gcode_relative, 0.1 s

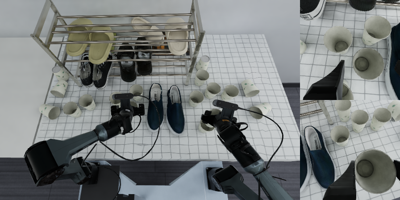R 240 -269 185, 58 -14 -80, -23 -97 0, 73. L 292 124 119, 59 7 -80, 11 -99 0, 98. Camera 1 -4 869, 41 3 -91, 4 -100 -2

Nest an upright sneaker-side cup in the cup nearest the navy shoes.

T1 G91 G1 X-1.8 Y2.4 Z-0.1 A0.0 B0.1 C0.4 S70.4
T2 G91 G1 X1.3 Y-0.9 Z-0.5 A0.0 B0.0 C0.0 S99.3
